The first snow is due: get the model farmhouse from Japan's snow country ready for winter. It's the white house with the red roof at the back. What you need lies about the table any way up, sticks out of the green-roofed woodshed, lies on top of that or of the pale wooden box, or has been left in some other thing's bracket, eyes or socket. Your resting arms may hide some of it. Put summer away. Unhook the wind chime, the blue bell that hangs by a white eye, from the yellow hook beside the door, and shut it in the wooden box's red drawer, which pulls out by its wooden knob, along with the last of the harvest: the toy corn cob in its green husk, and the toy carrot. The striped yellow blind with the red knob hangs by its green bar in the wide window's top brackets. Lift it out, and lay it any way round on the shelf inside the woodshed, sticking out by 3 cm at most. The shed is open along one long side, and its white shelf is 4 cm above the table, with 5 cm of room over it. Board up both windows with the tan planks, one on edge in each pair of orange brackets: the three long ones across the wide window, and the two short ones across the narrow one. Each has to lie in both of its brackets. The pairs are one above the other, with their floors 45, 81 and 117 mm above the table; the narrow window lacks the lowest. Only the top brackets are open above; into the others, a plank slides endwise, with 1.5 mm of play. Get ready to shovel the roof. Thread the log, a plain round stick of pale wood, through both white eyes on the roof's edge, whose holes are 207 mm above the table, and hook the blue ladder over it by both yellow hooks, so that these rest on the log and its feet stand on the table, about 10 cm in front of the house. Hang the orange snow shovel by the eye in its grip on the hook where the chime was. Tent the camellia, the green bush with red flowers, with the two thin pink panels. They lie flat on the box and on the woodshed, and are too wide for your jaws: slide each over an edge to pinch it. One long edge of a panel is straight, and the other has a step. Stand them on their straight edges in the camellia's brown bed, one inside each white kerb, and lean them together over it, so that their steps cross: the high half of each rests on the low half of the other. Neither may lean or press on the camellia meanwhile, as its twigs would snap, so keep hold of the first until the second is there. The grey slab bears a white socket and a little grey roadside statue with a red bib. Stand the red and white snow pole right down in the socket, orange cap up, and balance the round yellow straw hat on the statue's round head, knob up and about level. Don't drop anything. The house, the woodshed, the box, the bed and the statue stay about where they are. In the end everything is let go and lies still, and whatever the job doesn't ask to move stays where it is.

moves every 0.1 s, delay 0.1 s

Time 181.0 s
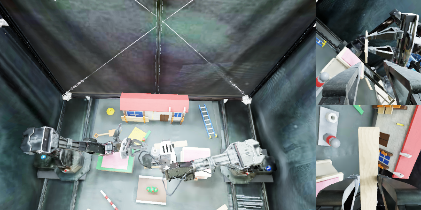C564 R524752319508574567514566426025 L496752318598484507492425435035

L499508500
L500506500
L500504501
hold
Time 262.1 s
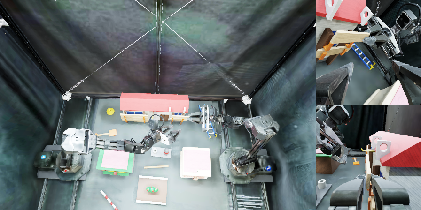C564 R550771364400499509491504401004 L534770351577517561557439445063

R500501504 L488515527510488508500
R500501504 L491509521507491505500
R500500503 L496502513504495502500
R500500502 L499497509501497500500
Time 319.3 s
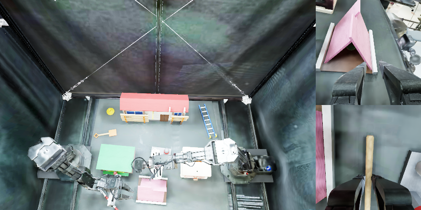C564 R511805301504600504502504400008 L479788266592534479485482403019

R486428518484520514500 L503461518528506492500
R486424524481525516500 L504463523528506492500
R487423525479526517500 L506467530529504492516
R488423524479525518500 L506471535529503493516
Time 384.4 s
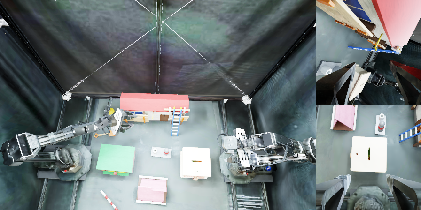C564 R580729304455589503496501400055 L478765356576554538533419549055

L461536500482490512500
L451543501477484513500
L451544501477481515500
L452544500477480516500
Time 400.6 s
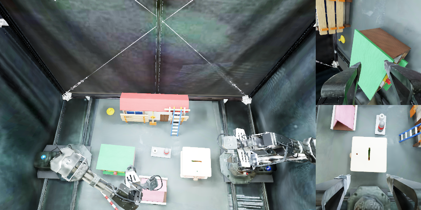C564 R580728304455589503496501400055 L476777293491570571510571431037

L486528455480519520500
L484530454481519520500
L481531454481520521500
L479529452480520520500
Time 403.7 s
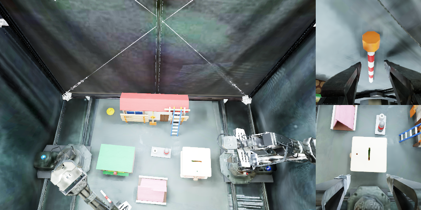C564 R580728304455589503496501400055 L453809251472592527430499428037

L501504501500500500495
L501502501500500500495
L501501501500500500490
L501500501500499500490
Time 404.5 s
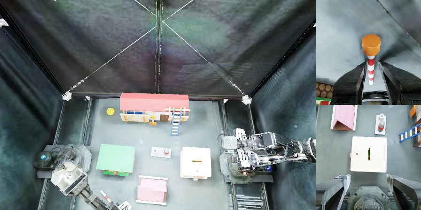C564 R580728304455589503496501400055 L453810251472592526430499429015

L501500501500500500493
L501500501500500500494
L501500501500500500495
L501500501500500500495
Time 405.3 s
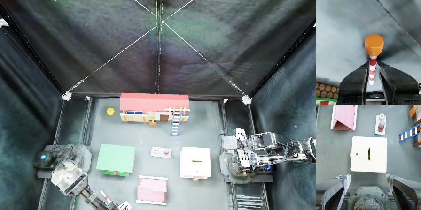C564 R580728304455589503496501400055 L453811251472592526430499429009

hold
L500493500
L500486500
L501473499
L503461498497500499500
L512455499487497502500
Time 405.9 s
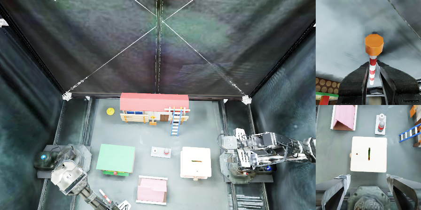C564 R580728304455589503496501400055 L452806253470591528430499428009

L519456503478495505500
L529456508469493504500
L533454510465492502500
L536449511463493497500
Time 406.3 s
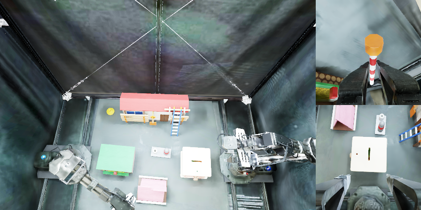C564 R580728304455589503496501400055 L460793256461592497436471429009

L537446511462494493500
L538445515463495486500
L539446518465495482500
L541453522467494478500
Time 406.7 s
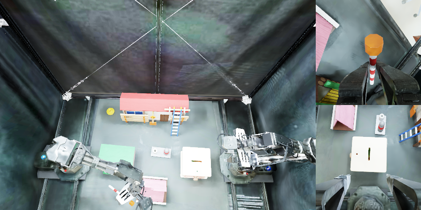C564 R580728304455589503496501400055 L473777263473586456435450443009

L540462524469493477500
L542474530473491474500
L543482534476490472500
L542488542481487470500
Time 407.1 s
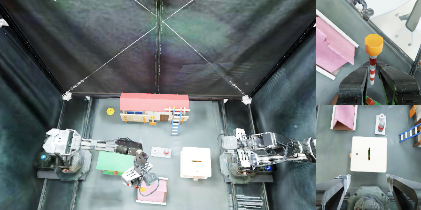C564 R580728304455589503496501400055 L488768275501570429425453453009

L541490549485484470500
L537492556491481471500
L534492558494480473500
L528493561498480475500
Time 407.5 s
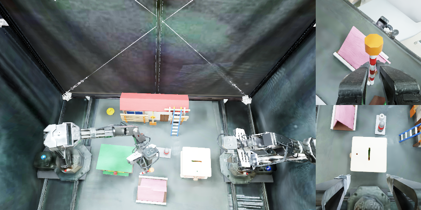C564 R580728304455589503496501400055 L500768292533556424422471445009

L522493563501480477500
L516494558503481481500
L511494551503483484500
L506494536502488489500
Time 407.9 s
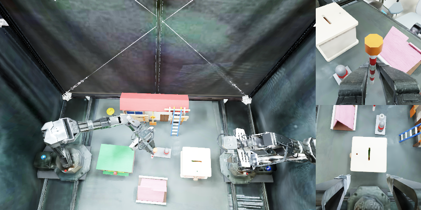C564 R580728304455589503496501400055 L507769317565545438433494426009

L504494525502491492500
L502494511501495495500
L501493502500498497500
L501492498
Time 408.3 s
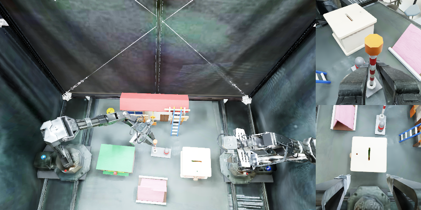C564 R580728304455589503496501400055 L507769324571543444439499421009

L501493497
L501492498
L501493497
L501493498
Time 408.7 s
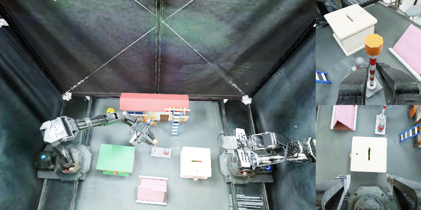C564 R580728304455589503496501400055 L507768324572542445439499421009

L501496498
L501498498
L501499498
hold
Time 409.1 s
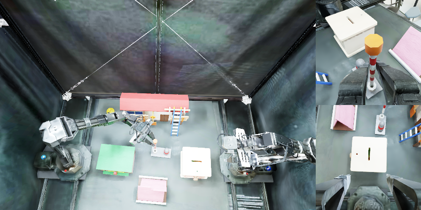C564 R580728304455589503496501400055 L508767324572541445439500420009

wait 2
L500503499
L500506499
L500509500
L500512499
L500514500
L500517500
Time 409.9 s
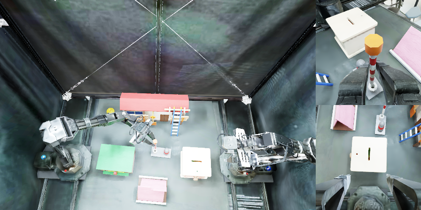C564 R580728304455589503496501400055 L508768324573541445439502421009

L500517499
L499516499
L499513499
L500510499
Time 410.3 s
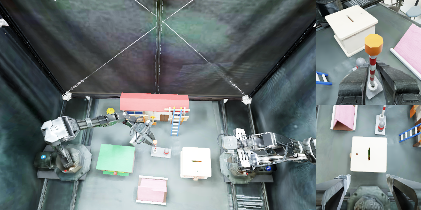C564 R580728304455589503496501400055 L508770324573541445439502421009

L500510499
L500509499
L500509499
L499508499
L499506500
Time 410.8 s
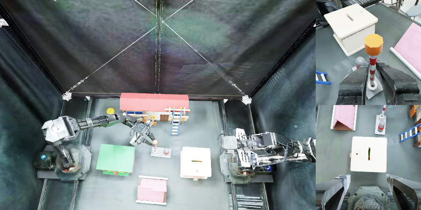C564 R580728304455589503496501400055 L508772324573541445439501421009

L499504500
L500502500
hold
hold
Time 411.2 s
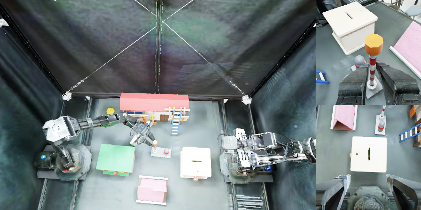C564 R580728304455589503496501400055 L508773324572541445439500421009

hold
L500501500
L500503500
L500504500
L500504500
L500503500
L500504500
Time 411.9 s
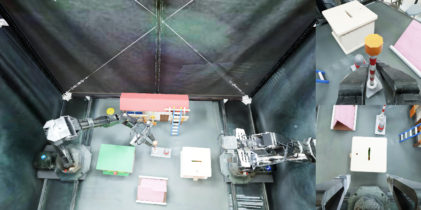C564 R580728304455589503496501400055 L507774324572542445439500421009

L500504500
L500504500
L501502500
hold
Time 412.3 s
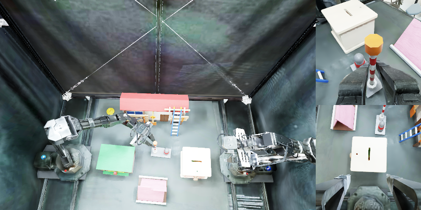C564 R580728304455589503496501400055 L508775324572542445439500421009

hold
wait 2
L500504500
L500508500
L500512500
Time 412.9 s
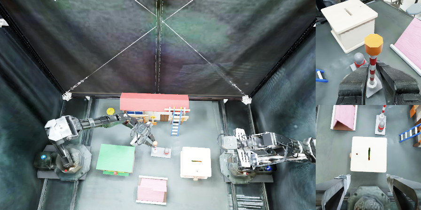C564 R580728304455589503496501400055 L508776324572541445439500421009

L500512501499500499500
L499511501
L499509501
L499504501
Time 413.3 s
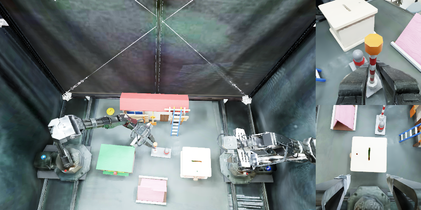C564 R580728304455589503496501400055 L508780324572541444439500421009

L499502501
L499502501
L499502501
L498501501
L498501501
L499502501
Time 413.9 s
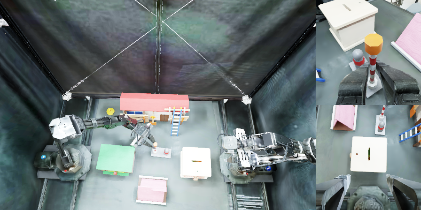C564 R580728304455589503496501400055 L508780324573540444439500421009

L499501501
L499502501
L499502501
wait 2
L499502501
L499502501500500501514
L499501501500500501513
L500499501500500500509
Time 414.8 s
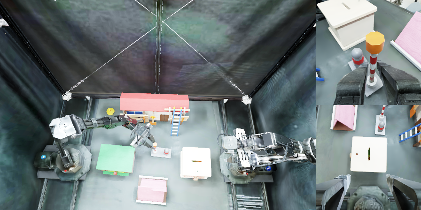C564 R580728304455589503496501400055 L507782323572541444438500421021

L502496501
L501497501
L501496500
L495493505
L489490510
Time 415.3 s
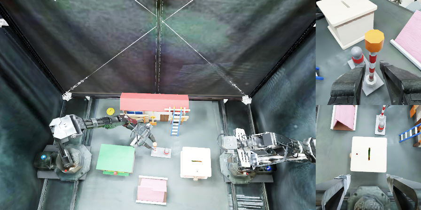C564 R580728304455589503496501400055 L507782324572541444439499421022

L479482517503503498500
L472475520505506497500
L462470523512514498500
L456468526519521498500
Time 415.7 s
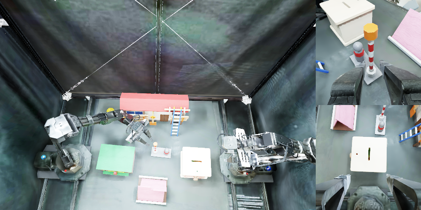C564 R580728304455589503496501400055 L498776330568543441433503426022

L450471530524523500500
L445477534526522502500
L444483537528518504517
L444487540529516505517
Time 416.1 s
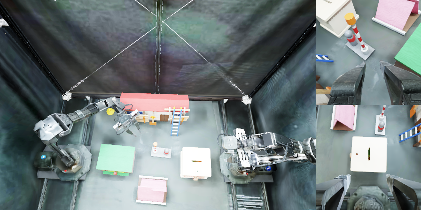C564 R580728304455589503496501400055 L479769341551561439416518448029

L446489542530515504510
L446490544531515503500
L446491544531516503500
L446493544530516504500
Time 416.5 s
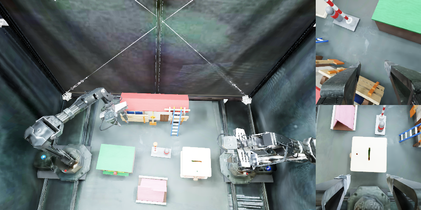C564 R580728304455589503496501400055 L460767355538582456408529474038

L447501544528516507500
L449508544527515509500
L457522546523511512500
L464533546519507514500
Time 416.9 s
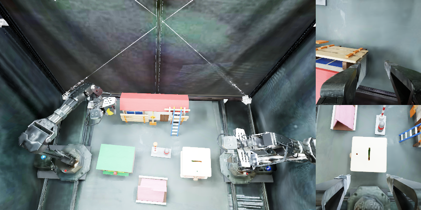C564 R580728304455589503496501400055 L442770370524595479403524499038

L474546543514503516500
L481553541512501516500
L489550534509500513500
L494546527507499511500
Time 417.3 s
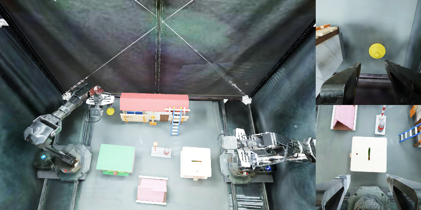C564 R580728304455589503496501400055 L435786384507600494400507502038

L499534517505500508500
L501526511504501506500
L502515505502502503500
L501508502501502502500
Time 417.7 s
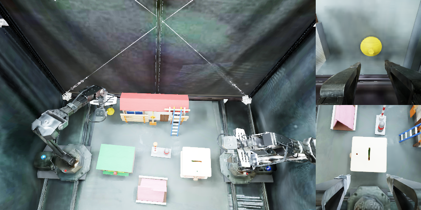C564 R580728304455589503496501400055 L434796389501600499400501501038

L501503500
L501502499
L501502499
L501502499
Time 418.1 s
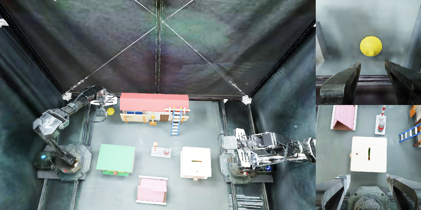C564 R580728304455589503496501400055 L434796389500600499400500501038

L501502499
hold
hold
hold
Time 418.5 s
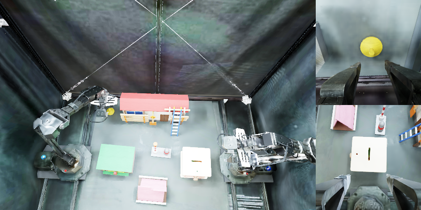C564 R580728304455589503496501400055 L435797389499600499400499502038

hold
L500509500
L500519499
L500522498
L500521499
L500515500
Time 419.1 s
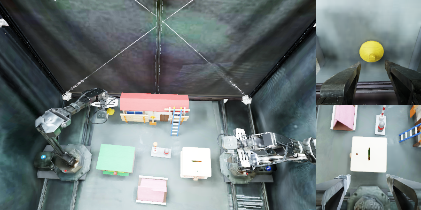C564 R580728304455589503496501400055 L435803389499600499400499503038

L500512500
L499507500
L499503500
L499500500500500500495
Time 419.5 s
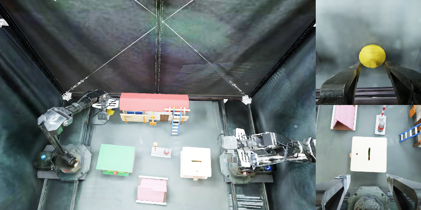C564 R580728304455589503496501400055 L435806389499600499400499503039

L499500499500500500495
L499500499500500500490
L500500500500500500490
L500499501501500500490
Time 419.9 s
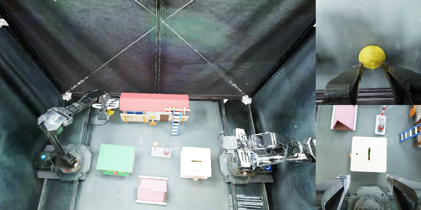C564 R580728304455589503496501400055 L435806389499600499400499503029

L500499501501500500490
L500499500500500500490
L500499500500500499490
L501499500500500499492
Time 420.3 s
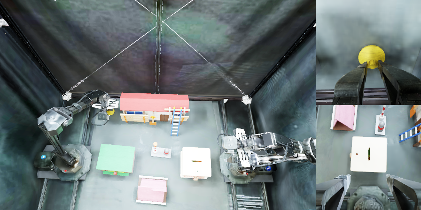C564 R580728304455589503496501400055 L435807389499600499400499502013

L500499500500499500494
L500499500500500500495
L500499501500500500495
L500499501500500500495
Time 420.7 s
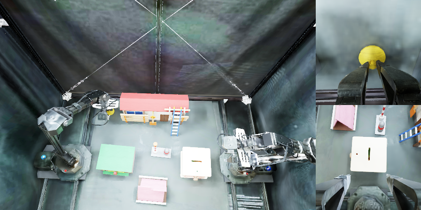C564 R580728304455589503496501400055 L435807389499600499400499502011

L500499501500500500505
hold
hold
hold
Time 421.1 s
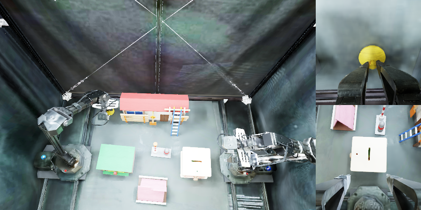C564 R580728304455589503496501400055 L434807388499600499400499502011

L500493500
L501486501
L501475501
L501466502
L498457490499502500500
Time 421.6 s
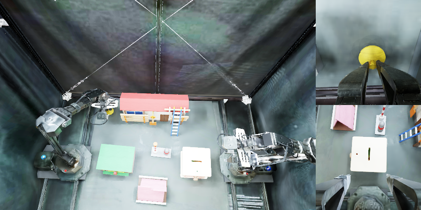C564 R580728304455589503496501400055 L434800388498600498400498502011

L495451479496503500500
L494450465493506501500
L495452456490509501500
L501456448487512502500
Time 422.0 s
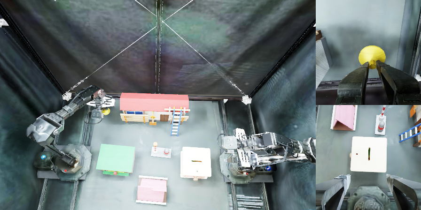C564 R580728304455589503496501400055 L431784377496599489400497508011

L506460445485514503500
L522471446484519505500
L534481448484523506500
L546491452488525506500
